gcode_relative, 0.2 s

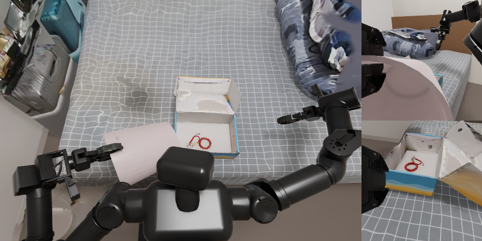R 392 -495 819, 6 71 -70, 14 -70 -70, 0. L 205 254 980, 37 -87 -33, -14 30 -94, 12. Camera -35 31 1757, 42 -2 -91, -2 -100 2

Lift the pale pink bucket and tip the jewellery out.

T1 G91 G1 X0.0 Y0.0 Z0.0 A0.0 B0.0 C0.0 S0.4
T2 G91 G1 X-34.5 Y32.5 Z-26.4 A8.5 B5.1 C5.6 S0.0
